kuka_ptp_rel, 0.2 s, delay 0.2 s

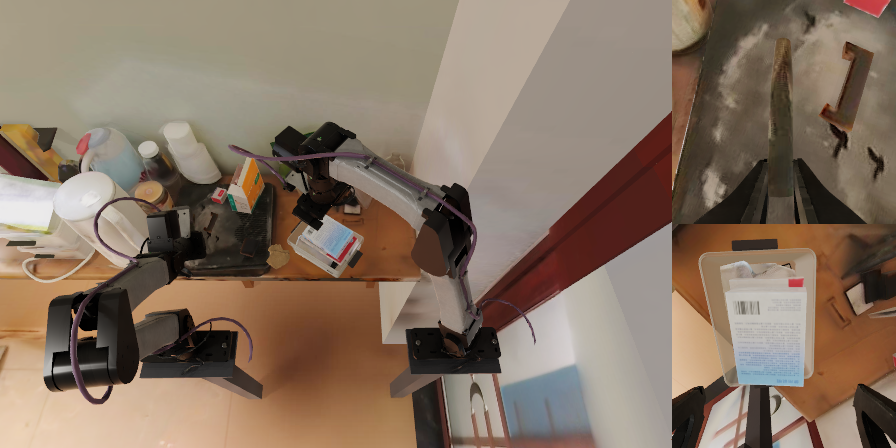R joints 51 116 116 -85 7 -3, 265 -9 205, 14 -1 -99, 80 -59 12, 83. L joints 6 64 16 -1 -2 -2, 265 342 57, 63 10 -77, 15 -99 0, 12. Camera -184 -23 922, 50 -1 -87, -1 -100 1

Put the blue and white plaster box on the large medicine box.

R: PTP_REL {A1 -0.06, A2 0.32, A3 0.41, A4 -0.31, A5 -0.20, A6 -0.34}
R: GRIP(83.4)
L: PTP_REL {A1 0.16, A2 -0.11, A3 -0.28, A4 0.43, A5 0.32, A6 0.03}
L: GRIP(26.6)
